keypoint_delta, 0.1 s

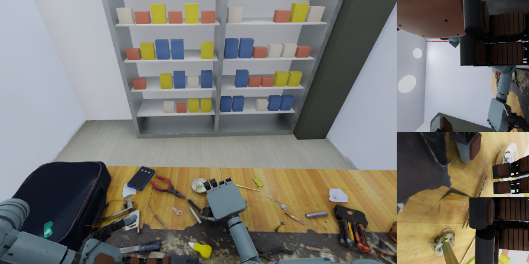R 52 651 418, 2 96 28, -9 29 -95, 42, tips -74 -75 107, -81 -126 117, -58 -139 114, -14 -81 61, 5 -92 52. L -130 477 192, 76 -62 22, 65 65 -39, 147, tips -82 47 121, -117 209 88, -93 223 82, -12 82 61, 8 92 53. Base. Camera 666, 0 61 79, 100 0 0

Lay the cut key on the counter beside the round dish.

R498499506508500503500502496t501500500i500500500m500501500r500500500l500500500 L500500500503503498497497502t500500500i500500500m500500500l500500500 B500500500
